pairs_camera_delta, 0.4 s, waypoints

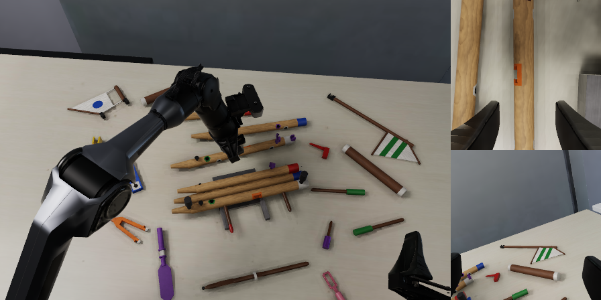R 314 151 506, 29 -79 55, 90 42 11, 97. L 22 -19 815, 32 45 83, 27 80 -53, 44. Camera 734, 0 -55 -83

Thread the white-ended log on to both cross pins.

L: position x=+9 y=+22 z=+47 rotation rx=+0.8 ry=-0.1 rz=-0.6 grip=-1
